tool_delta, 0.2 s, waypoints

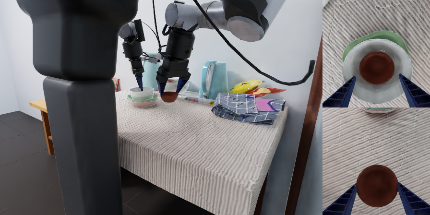R 32 179 755, -22 91 34, 84 0 53, 73. L -103 205 987, 22 97 5, 22 0 -97, 80. Camera 294, 0 30 95, 100 0 0

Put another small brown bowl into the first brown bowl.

R518502494500500500459 L500488468500502500501
